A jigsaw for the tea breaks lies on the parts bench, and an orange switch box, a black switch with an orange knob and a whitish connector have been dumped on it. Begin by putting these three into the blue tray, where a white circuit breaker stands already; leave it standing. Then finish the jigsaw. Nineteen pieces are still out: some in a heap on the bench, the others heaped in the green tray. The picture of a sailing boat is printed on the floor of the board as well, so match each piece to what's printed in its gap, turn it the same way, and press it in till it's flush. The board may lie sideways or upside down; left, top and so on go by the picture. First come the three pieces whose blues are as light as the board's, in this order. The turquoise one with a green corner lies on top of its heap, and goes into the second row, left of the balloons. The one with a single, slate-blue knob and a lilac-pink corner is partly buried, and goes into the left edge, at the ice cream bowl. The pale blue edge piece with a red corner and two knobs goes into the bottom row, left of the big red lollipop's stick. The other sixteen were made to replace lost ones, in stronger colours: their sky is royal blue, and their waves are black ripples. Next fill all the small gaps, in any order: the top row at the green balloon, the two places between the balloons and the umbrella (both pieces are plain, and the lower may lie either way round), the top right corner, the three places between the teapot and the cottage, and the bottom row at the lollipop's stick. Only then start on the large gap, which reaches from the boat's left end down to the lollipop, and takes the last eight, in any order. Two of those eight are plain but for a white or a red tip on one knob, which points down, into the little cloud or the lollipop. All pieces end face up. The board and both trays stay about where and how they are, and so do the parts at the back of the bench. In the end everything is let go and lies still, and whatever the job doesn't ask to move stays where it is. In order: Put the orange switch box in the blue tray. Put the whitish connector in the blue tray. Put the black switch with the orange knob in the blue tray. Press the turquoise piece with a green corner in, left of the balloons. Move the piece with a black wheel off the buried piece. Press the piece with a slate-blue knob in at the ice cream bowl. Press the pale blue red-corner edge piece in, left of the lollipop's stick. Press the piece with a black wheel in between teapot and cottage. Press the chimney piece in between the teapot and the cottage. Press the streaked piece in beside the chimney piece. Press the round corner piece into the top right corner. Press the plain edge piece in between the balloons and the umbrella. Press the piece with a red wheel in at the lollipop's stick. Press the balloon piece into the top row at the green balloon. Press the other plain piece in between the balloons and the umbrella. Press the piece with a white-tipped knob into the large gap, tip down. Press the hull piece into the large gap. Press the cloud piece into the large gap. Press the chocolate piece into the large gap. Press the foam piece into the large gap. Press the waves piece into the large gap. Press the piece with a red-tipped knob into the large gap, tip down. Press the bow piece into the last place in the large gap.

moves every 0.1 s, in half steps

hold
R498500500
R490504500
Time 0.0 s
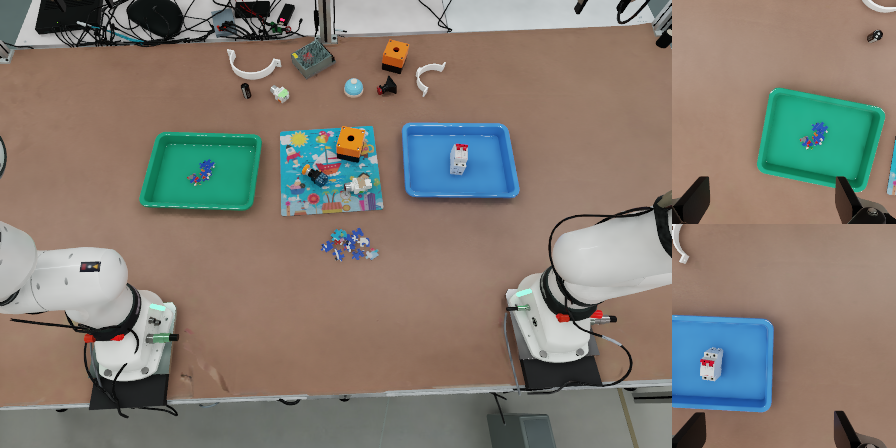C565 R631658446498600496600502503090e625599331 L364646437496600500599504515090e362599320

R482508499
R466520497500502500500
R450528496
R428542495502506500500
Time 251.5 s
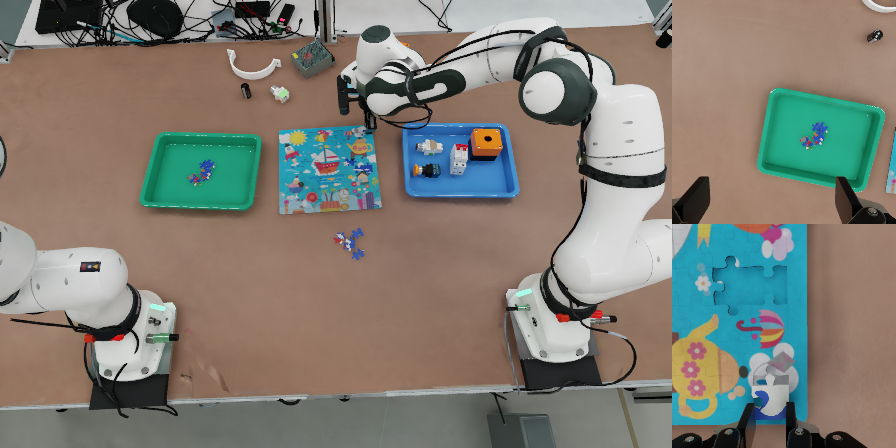C565 R515765454500600500494500600026e596645385 L364646437496600500599504515090e362599320

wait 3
R500502500
R498504500
R498508500
R498510500
R498512500
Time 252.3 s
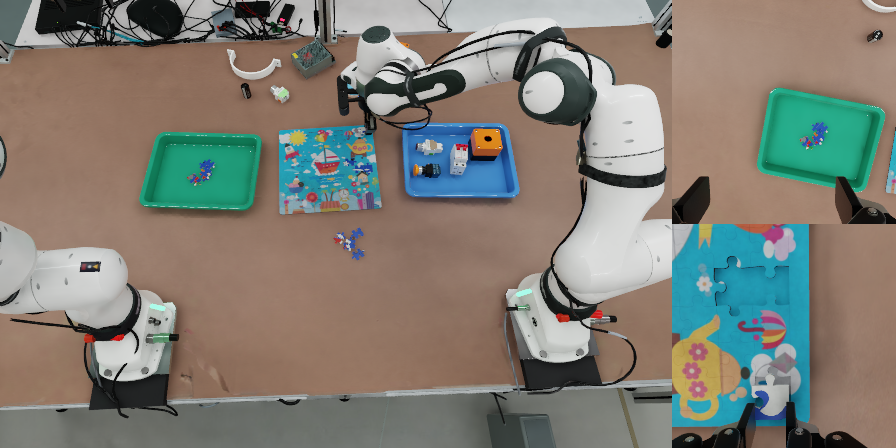C565 R515766453500600499494501600026e596646385 L364646437496600500599504515090e362599320

R496512502
R496510504
R496508504
R496506504
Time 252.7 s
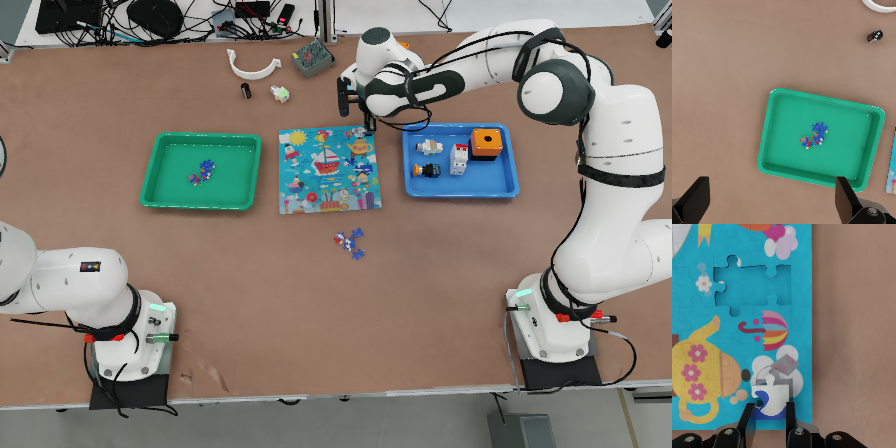C565 R515767453500600499494501600026e596646385 L364646437496600500599504515090e362599320

R498506504
R498504504
R498504506
R498504506
R498504506
R498504504
R498502504
R498502504
R500502506
R500502506
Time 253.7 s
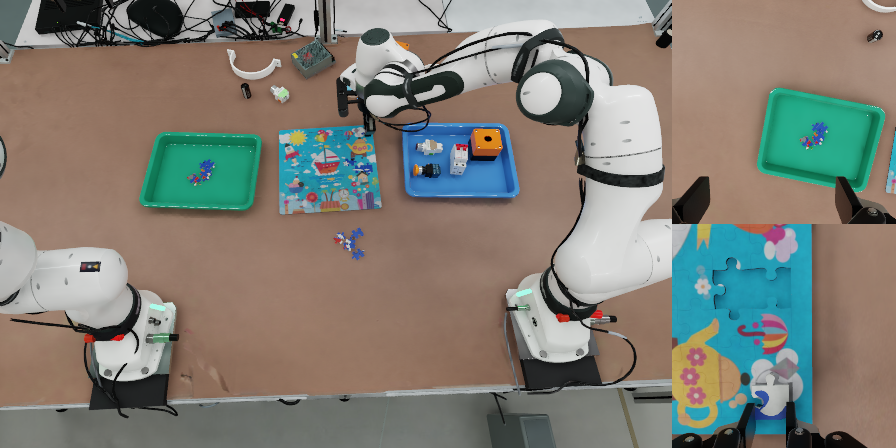C565 R514767453500600499494501600026e596647385 L364646437496600500599504515090e362599320

R502500504
hold
hold
hold
hold
R502500502
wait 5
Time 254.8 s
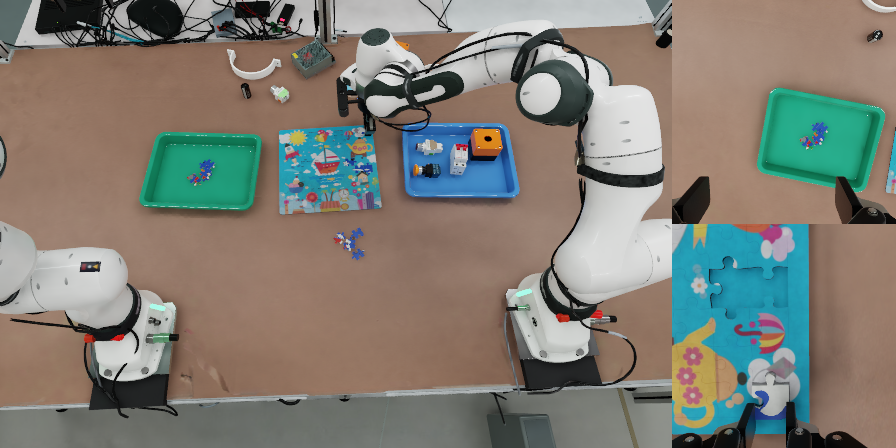C565 R514767454500600499494501600026e596647385 L364646437496600500599504515090e362599320

hold
hold
hold
R500500500500502500514
R500500500500502500507
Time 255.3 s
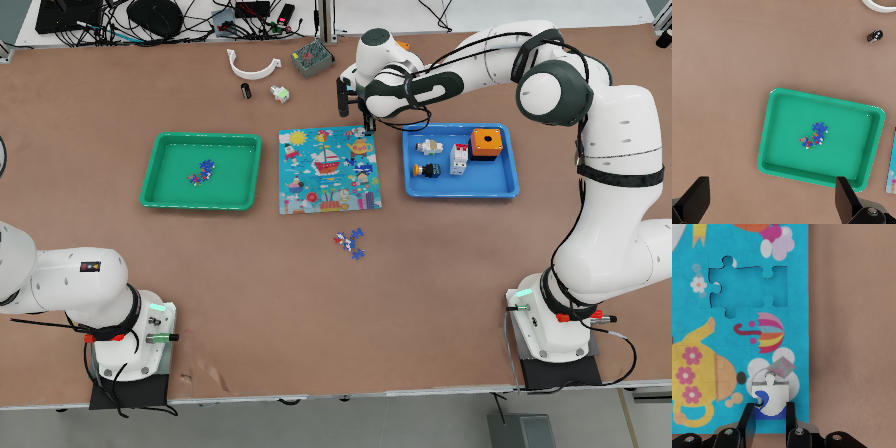C565 R514767454500600500494500600030e596647385 L364646437496600500599504515090e362599320

R500500500500502500507
hold
hold
hold
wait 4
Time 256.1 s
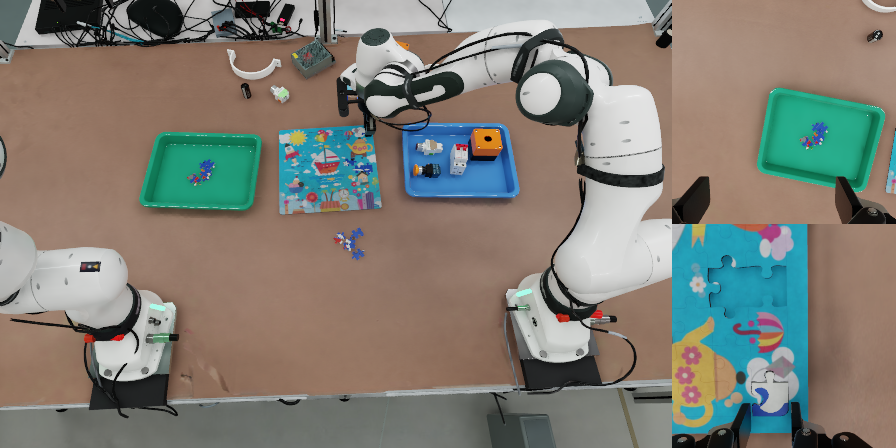C565 R514767454500600500494500600033e596647385 L364646437496600500599504515090e362599320

hold
R500496498
R500492498
R500488498
R500486498
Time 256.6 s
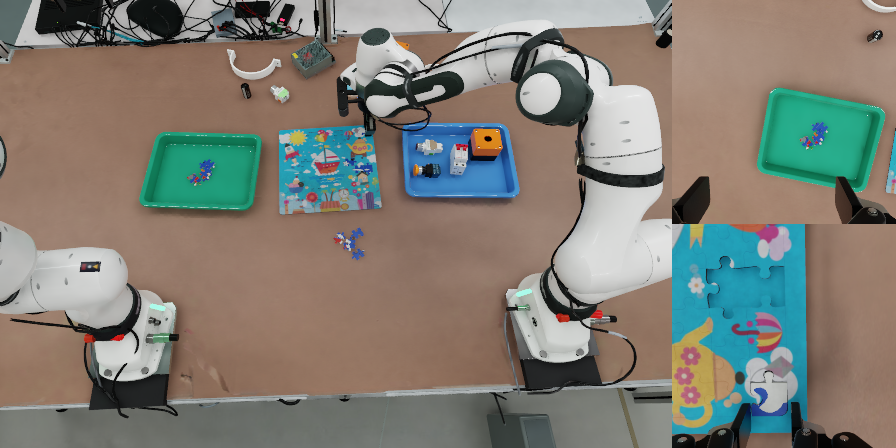C565 R514767454500600500495500600033e596647385 L364646437496600500599504515090e362599320

R500486498
R500486496
R500488494500498500473
R502492492500498500473
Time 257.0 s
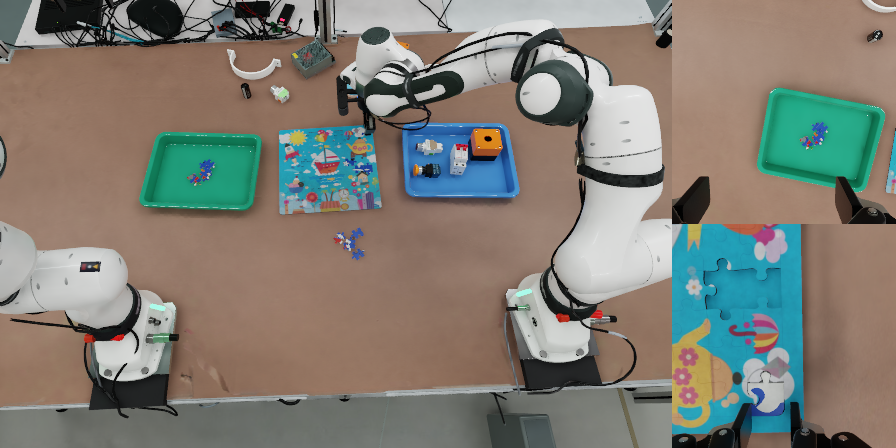C565 R514767454500600500495500600023e596647385 L364646437496600500599504515090e362599320

R502494492498498498474
R502496492498498498490
R502500492
R504502494
R504506494
R506508496
R506510496
R506510496
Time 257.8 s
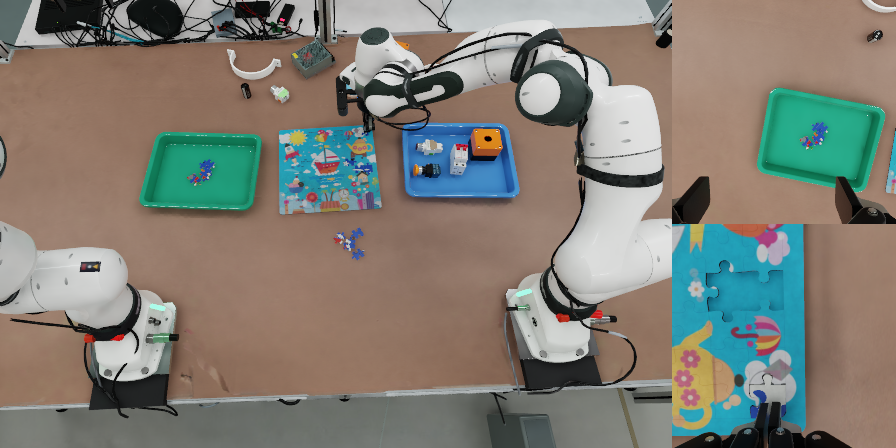C565 R514767454500600500495500600005e596647385 L364646437496600500599504515090e362599320

R504510496
R504508496
R504508496
R504506496
R504506496
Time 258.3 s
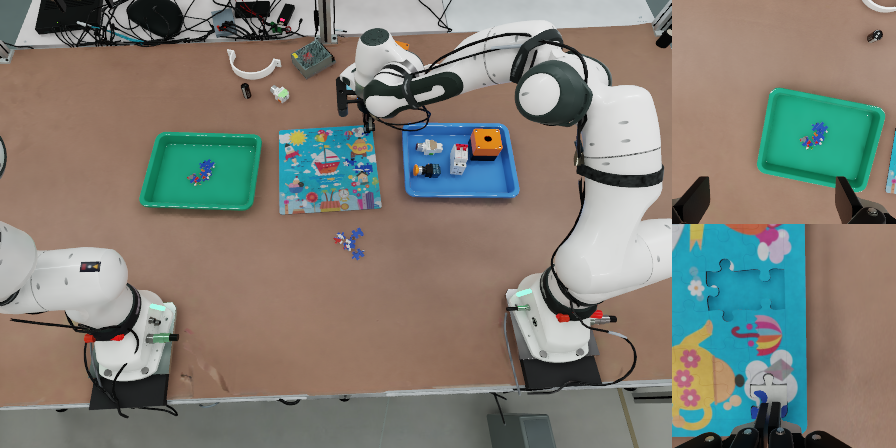C565 R514768454500600500495500600005e596647385 L364646437496600500599504515090e362599320

R504506496
R504504498
R502502498
R502502498
R502502498
R502502498
R502502498
hold
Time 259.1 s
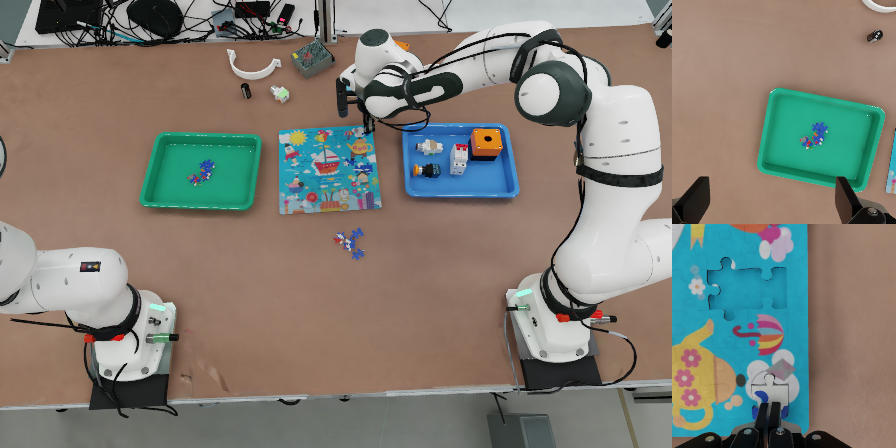C565 R514768454500600500495500600005e596647385 L364646437496600500599504515090e362599320

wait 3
R500496500
R500490500
R500488498
R498484498
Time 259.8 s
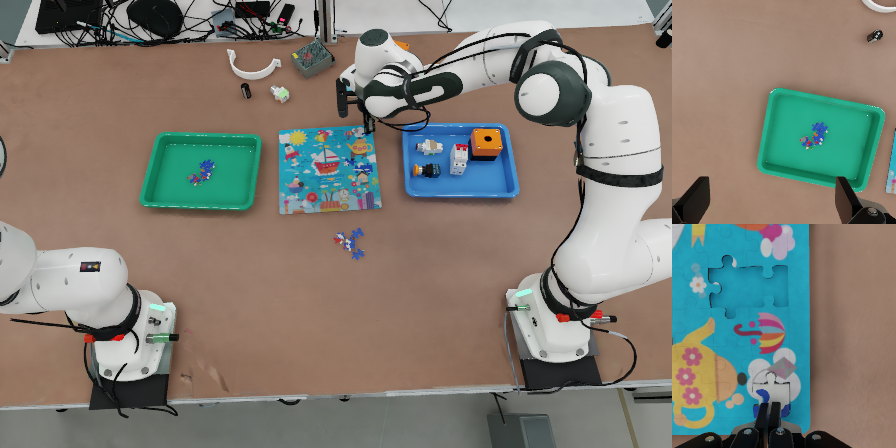C565 R514768453501600499495501600005e595647385 L364646437496600500599504515090e362599320

R496480490
R497474480502498502495
R494466462502494502514
R492458444502492502500
R493450420502490502500
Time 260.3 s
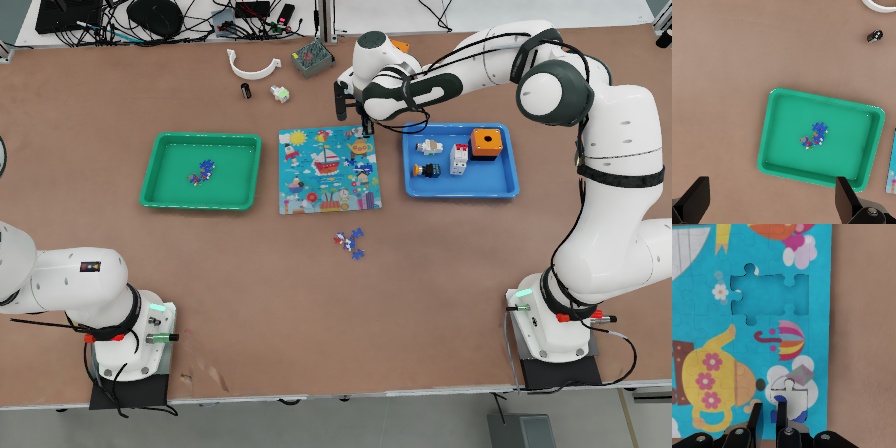C565 R513767449501600498492502600017e595645384 L364646437496600500599504515090e362599320

R494446406502488502491
R497446384504486502515
R498448370504486504516
R500454352504486504527
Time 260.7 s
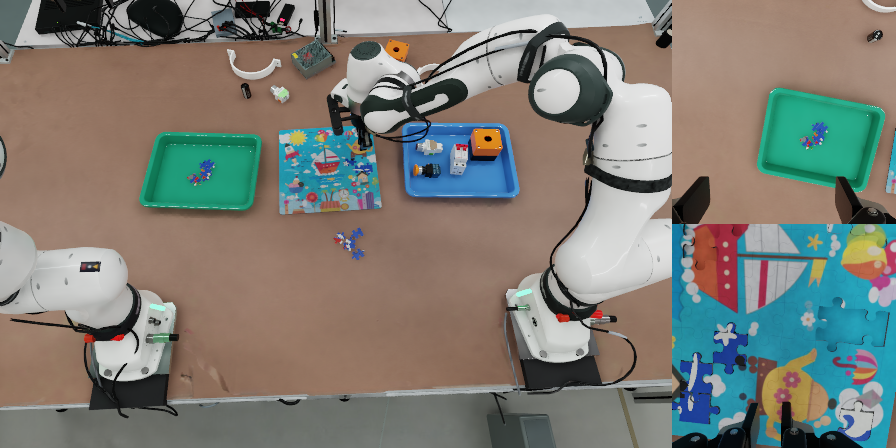C565 R509762433502600498482503598026e596637379 L364646437496600500599504515090e362599320

R505460342504486504514
R505468334506484502500
R507474330506484502500
R505480332506484502500
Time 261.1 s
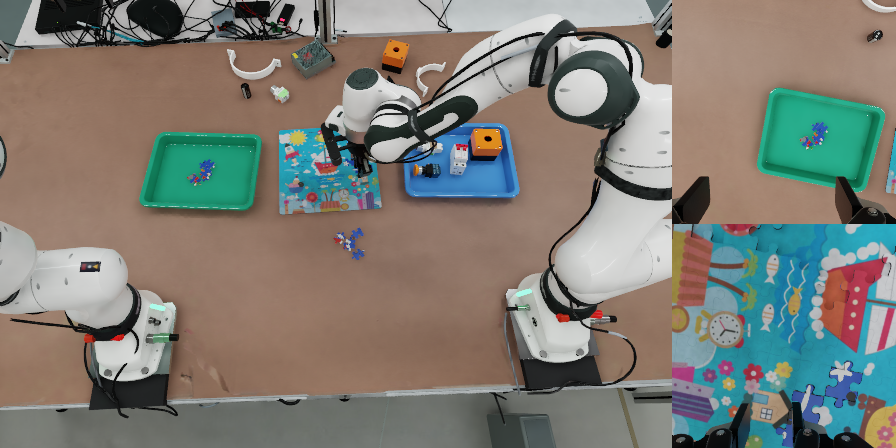C565 R506760408502600497471503596034e596628372 L364646437496600500599504515090e362599320

R505486336506484504500
R505494348506486504500
R502500358508486502500
R503504376508488502500
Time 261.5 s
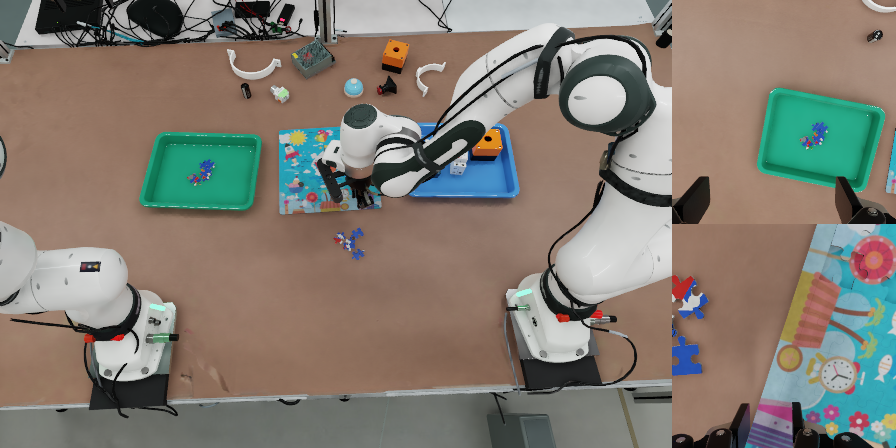C565 R505762385502600497461503592034e595623367 L364646437496600500599504515090e362599320

R501506388506490504500
R500508408506494504500
R501508426506496504500
R502504448506498504500
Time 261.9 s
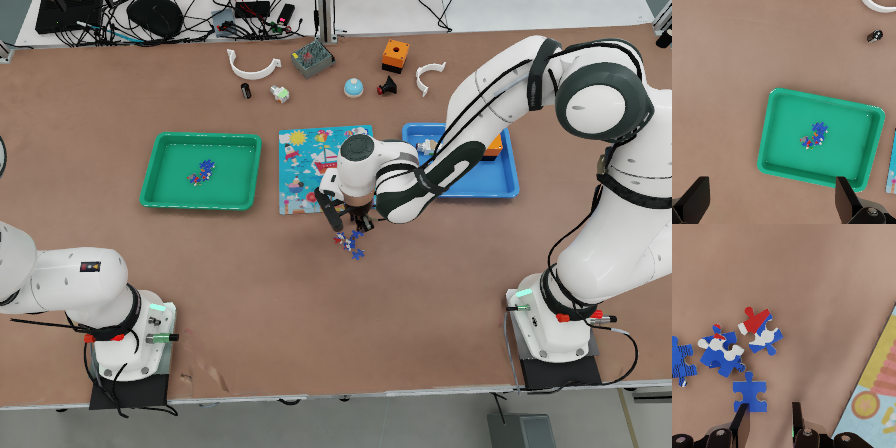C565 R504765370503600498455503589034e591622364 L364646437496600500599504515090e362599320

R502504462506500506500
R503502480506504506500
R504500490504506506500
R504496496504506504500
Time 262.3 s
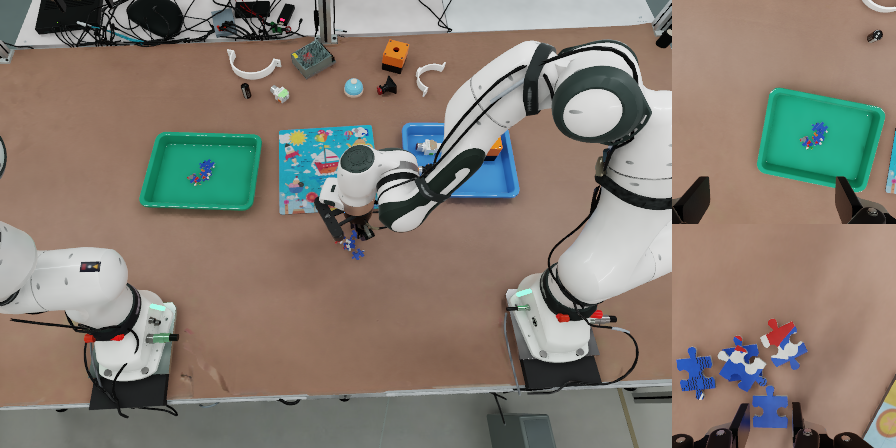C565 R504767366503600498453503588034e590622363 L364646437496600500599504515090e362599320

R502494498504506506500
R500492498504506506500
R500492498504506506500
R500492496504506504500
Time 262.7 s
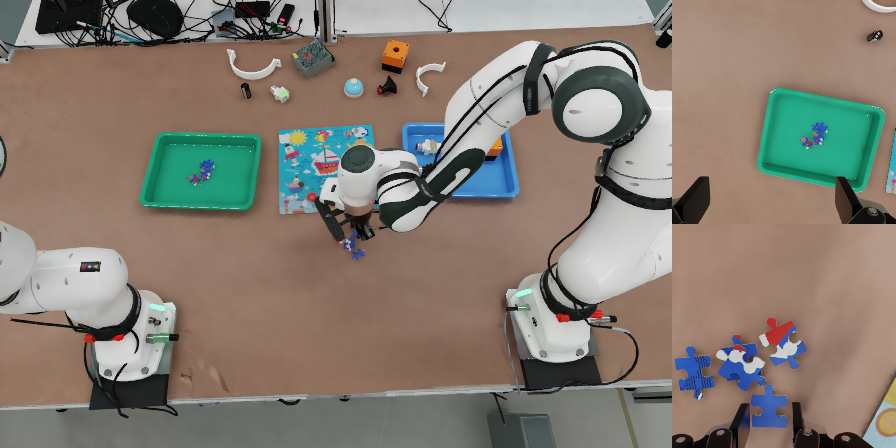C565 R504767366502600499453502588034e590622363 L364646437496600500599504515090e362599320

R500492496504506504500
R502492496502504504500
R506492500
R506490504
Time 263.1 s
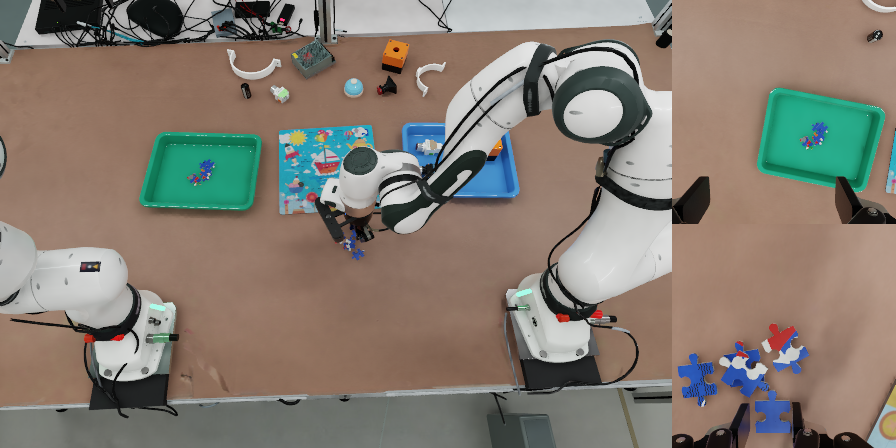C565 R504767365500600499455501589034e590621362 L364646437496600500599504515090e362599320

R506492504
R504494504
hold
hold
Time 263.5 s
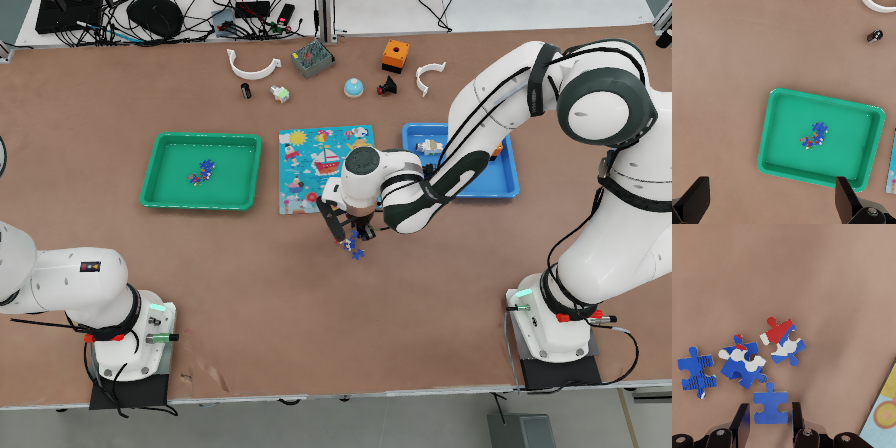C565 R505766366500600500455500589034e591620361 L364646437496600500599504515090e362599320

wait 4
R498502496
R498502496
R498502496
R496502496
R496504496
R496506494
R494508494
R494510496
R492510498
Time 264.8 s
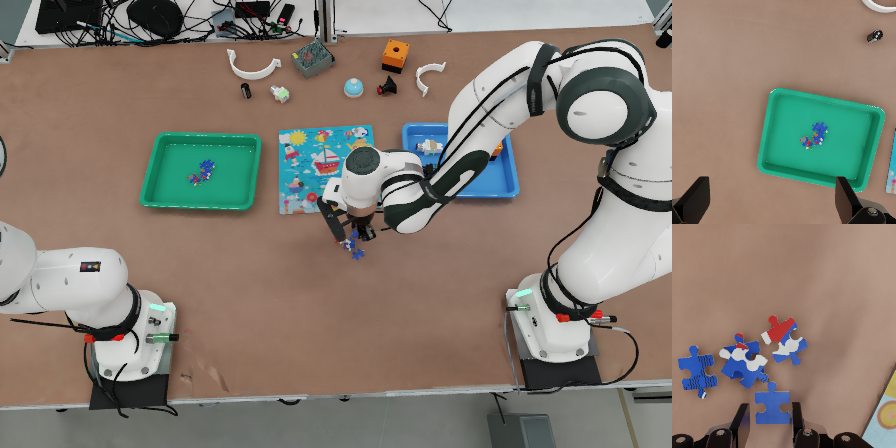C565 R505766366500600500455500589034e591620361 L364646437496600500599504515090e362599320

R492510500
R492510502
R492512504
R494512504
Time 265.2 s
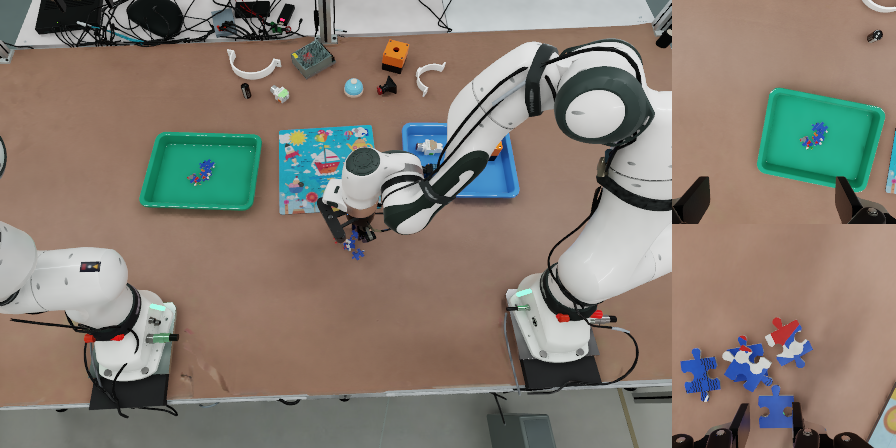C565 R505767365500600499455501589034e590621362 L364646437496600500599504515090e362599320

R494512506
R494512506
R494510506
R494510506
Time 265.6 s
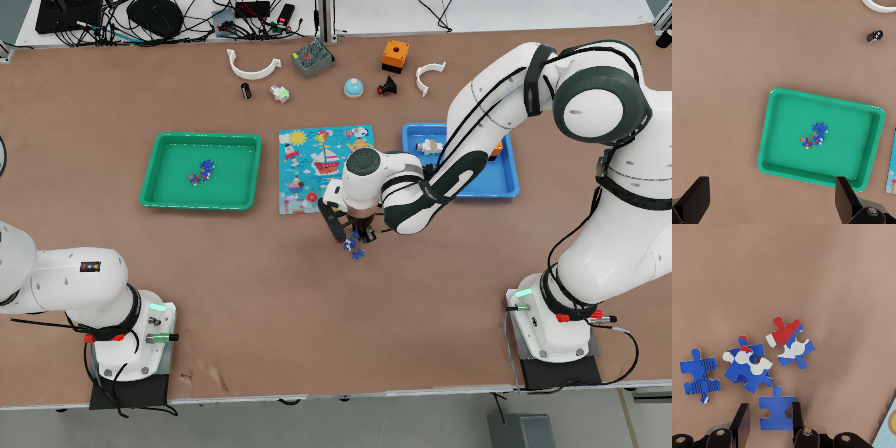C565 R505768365500600498456502590034e590621362 L364646437496600500599504515090e362599320

R494510508
R494508508
R494508508
R492506508
R492506508
R492506506
R492504506
